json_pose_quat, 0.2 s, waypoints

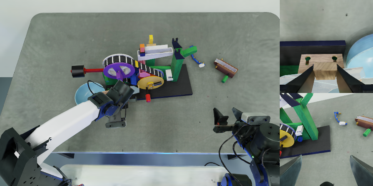R 241 -267 201, 86 24 -44, 12 -95 -28, 69. L 326 121 88, 49 6 -87, -11 99 0, 30. Camera -2 7 851, 43 2 -90, 2 -100 -1
{"right": {"position": [0.241, -0.267, 0.201], "rotation": [0.154, -0.849, 0.020, -0.506], "gripper": 0.069}, "left": {"position": [0.326, 0.121, 0.088], "rotation": [0.254, -0.054, 0.966, 0.016], "gripper": 0.030}}

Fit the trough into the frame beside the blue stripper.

{"right": {"position": [0.241, -0.267, 0.200], "gripper": 0.070}, "left": {"position": [0.332, 0.121, 0.090], "rotation": [0.254, -0.057, 0.965, 0.017], "gripper": 0.000}}
